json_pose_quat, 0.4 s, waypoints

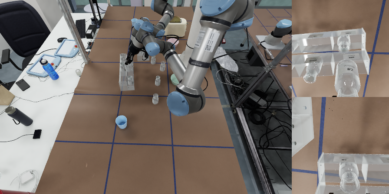R 545 65 135, 34 3 -94, -11 99 0, 55. L 536 269 258, 50 -1 -87, 2 100 0, 39. Camera 367 1110 1000, 2 -58 -82, -100 -3 -1
{"right": {"position": [0.545, 0.065, 0.135], "rotation": [0.175, -0.052, 0.983, 0.007], "gripper": 0.055}, "left": {"position": [0.536, 0.269, 0.258], "rotation": [0.259, 0.009, 0.966, -0.003], "gripper": 0.039}}

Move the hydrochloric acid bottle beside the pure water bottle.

{"right": {"position": [0.551, 0.067, 0.085], "rotation": [0.175, -0.052, 0.983, 0.006]}, "left": {"gripper": 0.000}}
